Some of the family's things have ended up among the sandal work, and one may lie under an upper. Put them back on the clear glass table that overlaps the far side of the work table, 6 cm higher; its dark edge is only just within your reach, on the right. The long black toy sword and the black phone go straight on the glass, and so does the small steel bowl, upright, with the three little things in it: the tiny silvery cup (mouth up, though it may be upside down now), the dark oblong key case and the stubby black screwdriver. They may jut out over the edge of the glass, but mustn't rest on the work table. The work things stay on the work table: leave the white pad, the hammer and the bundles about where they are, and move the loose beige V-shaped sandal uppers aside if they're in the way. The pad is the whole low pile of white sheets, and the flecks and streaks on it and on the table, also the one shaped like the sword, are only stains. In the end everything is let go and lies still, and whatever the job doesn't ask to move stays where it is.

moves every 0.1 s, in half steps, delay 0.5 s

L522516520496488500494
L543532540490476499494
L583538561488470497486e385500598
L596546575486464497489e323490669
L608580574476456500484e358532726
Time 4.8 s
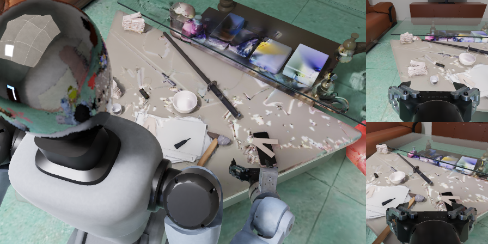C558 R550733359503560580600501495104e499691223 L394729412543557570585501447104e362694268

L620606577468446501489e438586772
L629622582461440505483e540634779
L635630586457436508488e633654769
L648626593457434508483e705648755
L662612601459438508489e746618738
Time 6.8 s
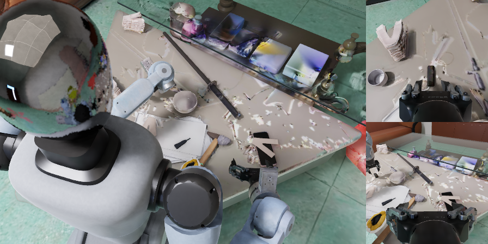C558 R550733359503560580600501495104e499691223 L453780465472587540582501557047e416718368

L478546522e475488528
L487526511500500500460e476490522
L487506507502502502460
L504498500502502500464
L502500498500500500480
L500502498500500500480
L500502498500500500480
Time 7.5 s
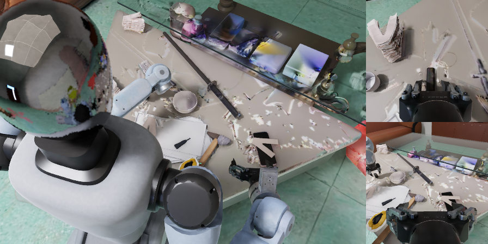C558 R550733359503560580600501495104e499691223 L450788470472587540582500557042e414716372

L500480498
L500458498
L502444502
L502442502e480490520
L502462504e482490519
L501482508
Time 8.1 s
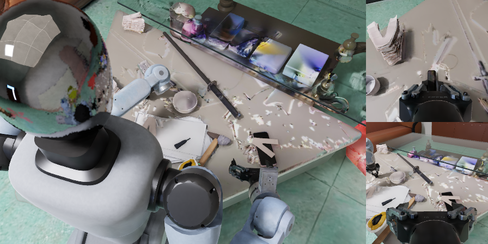C558 R550733359503560580600501495104e499691223 L449788470472587541582500557021e412716373

hold
hold
hold
L525488492500502500490
L548478482500506500490
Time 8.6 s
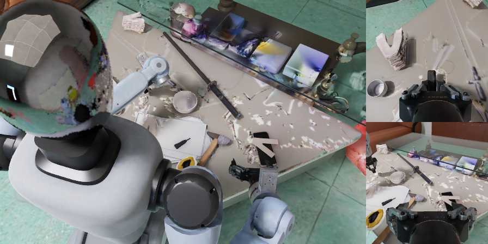C558 R550733359503560580600501495104e499691223 L449777471472587541582500557021e410715375

L587474473500526498490
L608486455496542496490
L606492459500552500490e482502502
L610494461500556500490e473496514
L599494469502558502490
L601490467502560500490
L602494463500560500490
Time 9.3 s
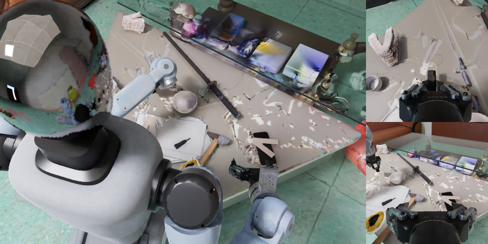C558 R550733359503560580600501495104e499691223 L461773467477587544589500546021e416716371

L599496467500558500490e482474543
L570534478502540500490e484474541
L535572495504522502490
L505582494500508504490
L494560499
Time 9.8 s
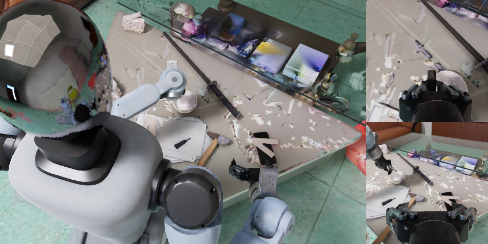C558 R550733359503560580600501495104e499691223 L489773458502587549600500496021e412716373

L498528500500500500514e494488518
L498512496500500500511e492488517
L498498504502502502509
hold
hold
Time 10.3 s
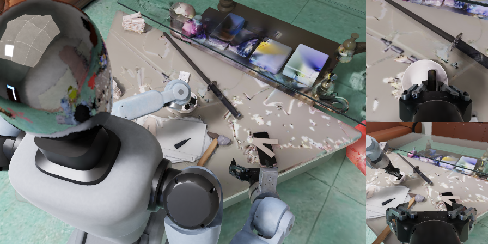C558 R550733359503560580600501495104e499691223 L503784454515587547596500471021e411712378

hold
hold
hold
hold
hold
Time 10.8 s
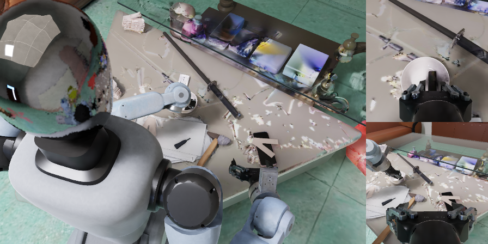C558 R550733359503560580600501495104e499691223 L502786454515587547596500470031e409711380

hold
L498474496
L499448492
L495424467498510498500
L489416441496522500500e435482526
L482448406496540502507e413476529
L480476388495554506507
L473500371491556507510
L475500371492554505506
L472502379495550506507e438418561
L472504381495546506505e457426550
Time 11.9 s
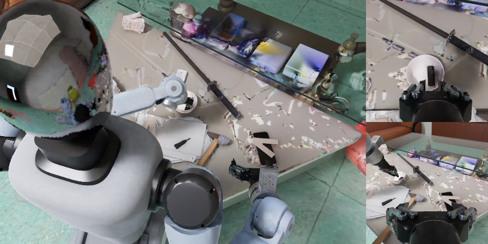C558 R550733359503560580600501495104e499691223 L500773444518589543592500460032e401709383

L476510404498530504500
L482514428500514502500
L491510461e495492506
L496506482e499488508
L500498504
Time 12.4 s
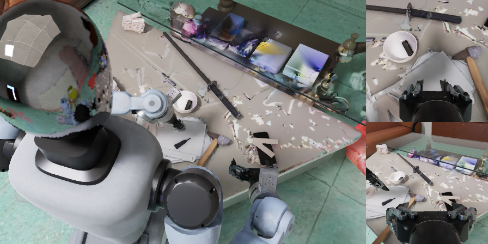C558 R550733359503560580600501495104e499691223 L495773413530592525564500423043e382697392

hold
hold
L509522507
L519544514
L517556514e533494513
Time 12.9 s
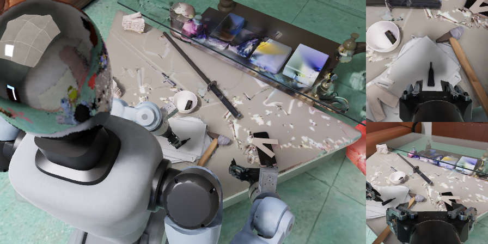C558 R550733359503560580600501495104e499691223 L492776401531593521556500417045e380692395

L513556511e534486519
L505530512500500502460
L499510508500500502460
L500500504500500500466
L502500502500500500484
L500500502500500500484
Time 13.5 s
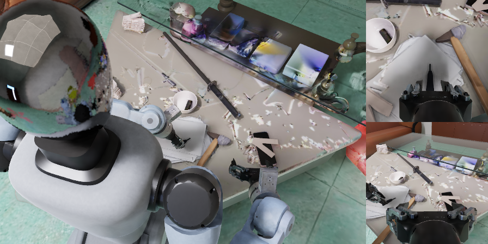C558 R550733359503560580600501495104e499691223 L496785403531593520556499417045e384692396

L500500502500500500484
L500476500
L500454502
L506438505
L504440502e503448532
L504462500e506456527
L501484508
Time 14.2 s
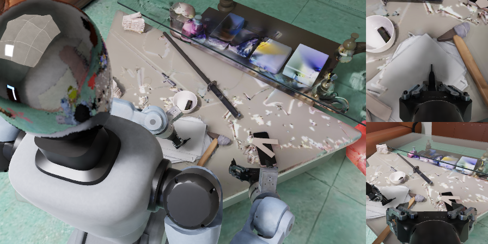C558 R550733359503560580600501495104e499691223 L495785403530593520556500417017e386690398

hold
hold
hold
L504496526500496500490
L508490551500494500490
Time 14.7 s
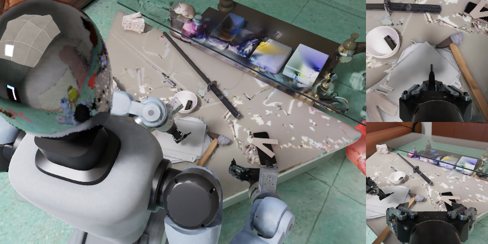C558 R550733359503560580600501495104e499691223 L496775404531593520556500417017e386684402

L516486594502476498490
L520488616502462498490e538474519
L521492630502450500490e555480517
L518490638504446502490
L521494632502442500490
L521494632502442500490
L513528600500456500490
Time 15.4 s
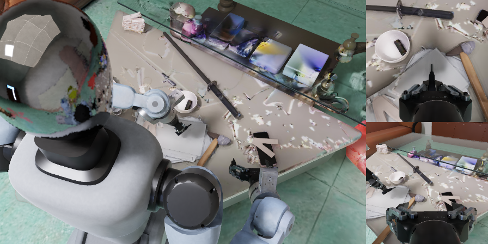C558 R550733359503560580600501495104e499691223 L498774418528593524568498427017e391682403

L506560569500470500490
L495570532500486502490
L495558508e516532479
L496532500500498500514e503522486
L499514494498498500511
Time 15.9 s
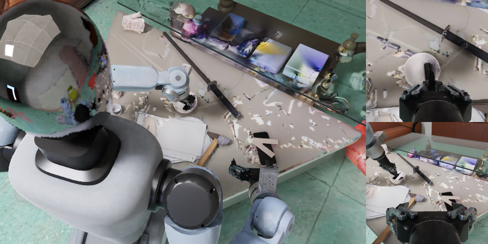C558 R550733359503560580600501495104e499691223 L502773446514593534592500462017e404682404

L500502498498500500509
hold
hold
hold
hold
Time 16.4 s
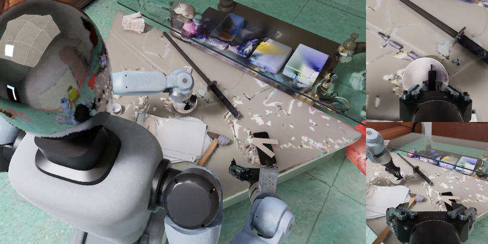C558 R550733359503560580600501495104e499691223 L502784453511593536596500471022e412687401

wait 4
L500476496
L499450494
L479422492502506498500
L455412488504512496500
L417442489506522497511
L397474485507530495511
L375498483504530498515
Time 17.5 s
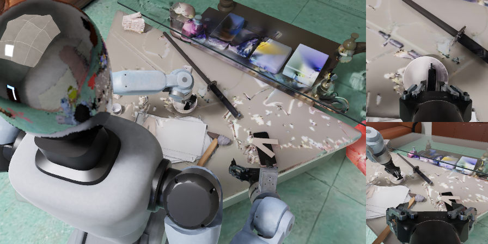C558 R550733359503560580600501495104e499691223 L502780452510593535596500471027e407685402

L377500479504532498510
L381498480504532496513
L377496481504530496509
L377496483504530498513
L377498483504530498509
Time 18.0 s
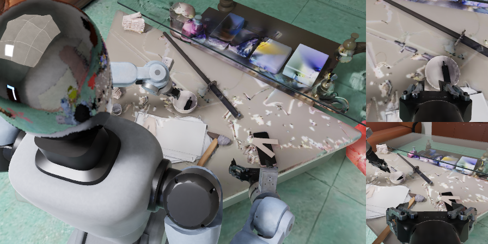C558 R550733359503560580600501495104e499691223 L484769451519591536590499456037e384678403

L377498485504528496513
L375498487504528498509
L377502487504524498511
L378508489504520498507
L400516491502512500505
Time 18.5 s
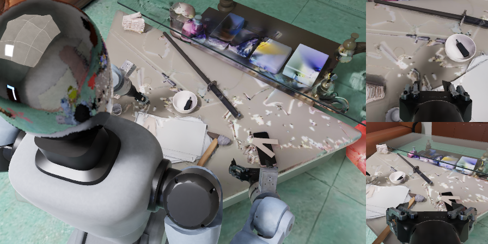C558 R550733359503560580600501495104e499691223 L454768447532589533573498432055e351667393

L422520497502504500500
L464512499
L482510496
hold
hold
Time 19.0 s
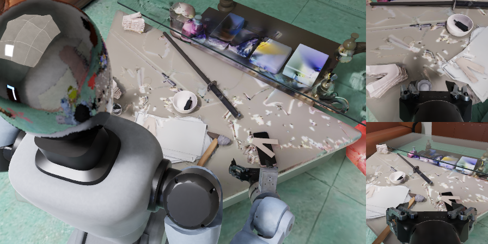C558 R550733359503560580600501495104e499691223 L425768444542587527556499417070e331655377

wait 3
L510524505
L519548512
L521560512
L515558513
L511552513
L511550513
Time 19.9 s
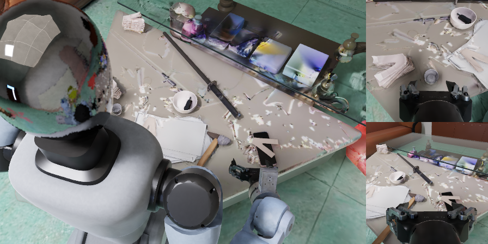C558 R550733359503560580600501495104e499691223 L418771444542586528555500416071e329654374

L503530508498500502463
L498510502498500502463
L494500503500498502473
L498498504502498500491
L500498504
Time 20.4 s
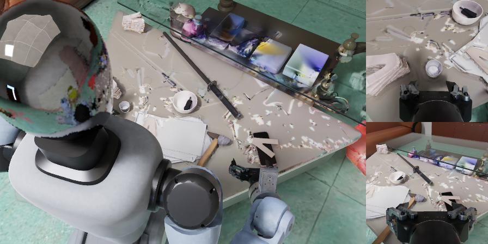C558 R550733359503560580600501495104e499691223 L424784447543586528554500416071e336660381

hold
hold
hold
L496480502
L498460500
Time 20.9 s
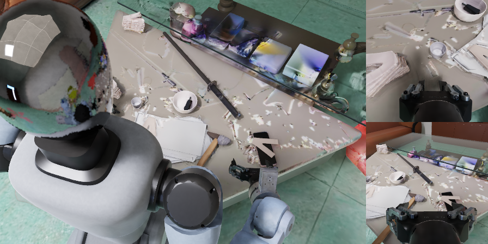C558 R550733359503560580600501495104e499691223 L425786448542587527554500416035e337662383

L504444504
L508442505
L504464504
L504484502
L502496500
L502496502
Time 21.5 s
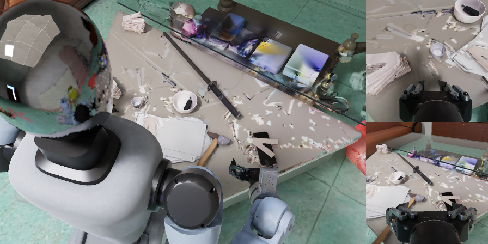C558 R550733359503560580600501495104e499691223 L424781447541587527555500416035e336660381

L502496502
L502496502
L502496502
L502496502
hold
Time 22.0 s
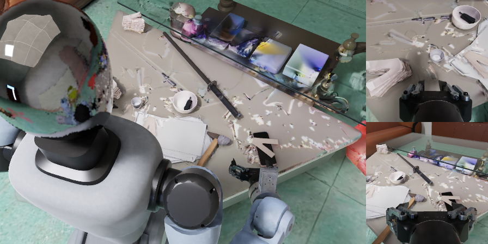C558 R550733359503560580600501495104e499691223 L424776447542587527555500416035e334658380

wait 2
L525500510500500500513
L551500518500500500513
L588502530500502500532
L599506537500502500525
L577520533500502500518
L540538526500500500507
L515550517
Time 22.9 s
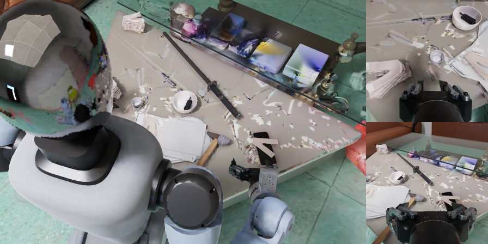C558 R550733359503560580600501495104e499691223 L427776448541587527555500416042e336659382

L511554507
L504534502500500502462
L498516500500500502462
L496506500500500500472
L498504498500500500490
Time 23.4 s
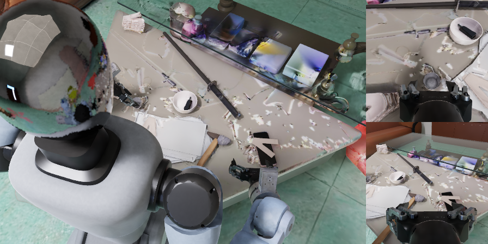C558 R550733359503560580600501495104e499691223 L445780456542587527554500416071e348665392

L498504498500500502490
L498504498500500502490
L498484498
L498464498
L502450502
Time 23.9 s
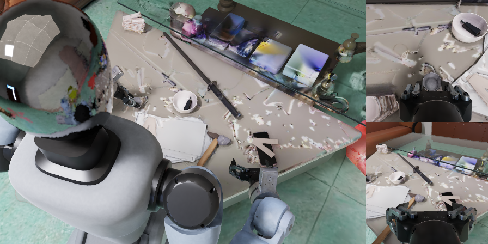C558 R550733359503560580600501495104e499691223 L446785457542587527554500416045e351668393

L504446502
L504468500
L504488502
hold
hold
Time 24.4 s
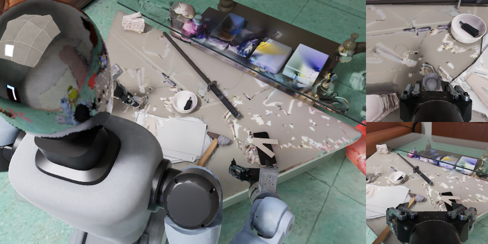C558 R550733359503560580600501495104e499691223 L445781456541587526554500416045e350666393

L522488500
L544474500500502500490
L586462502502518498490
L606462503502530498490
L618474506500542498490
L614488510502550500490
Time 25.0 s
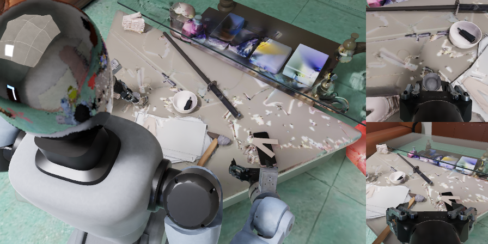C558 R550733359503560580600501495104e499691223 L446776456541587527554500416045e349664393

L611494514504552502490
L609496514502554502490
L599516517502548500490
L584540521504540502490
L539568517502522504490
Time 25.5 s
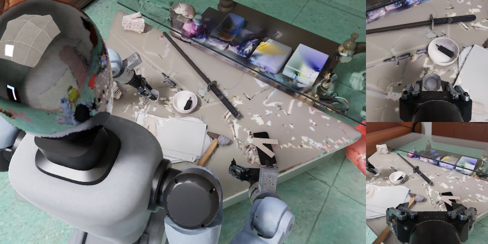C558 R550733359503560580600501495104e499691223 L474769454549587512526499404045e367663403

L507580513
L481572510e515550485
L490550499e509540487
L502520500500498498514
L500508500500500500512
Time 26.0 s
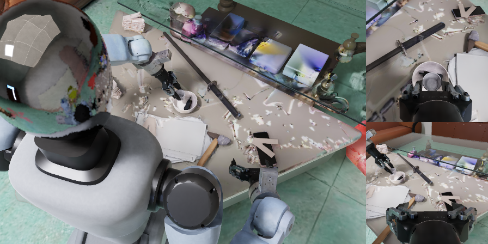C558 R550733359503560580600501495104e499691223 L499772454550586494488500401045e393663411

L500502500500500500509
hold
hold
hold
hold
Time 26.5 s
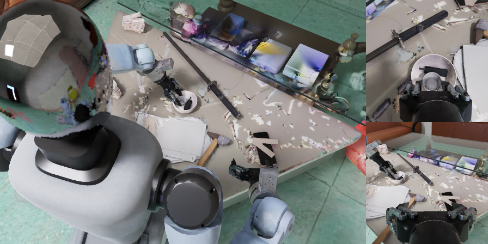C558 R550733359503560580600501495104e499691223 L498784455549587494487500401051e400671409

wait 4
R487510529500500502493 L492480501
R475520558500500504493 L486458503
R458528591499498506484e569546538 L474436504500494498500
R453536606499498506488e580556553 L466428497500490496500
R444540614499498506481 L447432487503484494505
R446540616499498506487 L439434481503480492505e380478475
R444544612495496506480e661514584 L424448469501476490507e371490461
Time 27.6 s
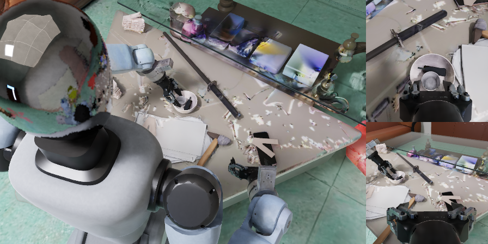C558 R549734362503561579600502495101e502693225 L497783455549587494488500401056e397670409

R446544610495498506486e629526606 L423458465501472488505
R448544612498498504481 L415468458499470490507
R448542614497498506487 L417466459499470490505
R450542616497498508481e533544629 L417464463501470490507
R454542616498498504486 L415466462501470490505
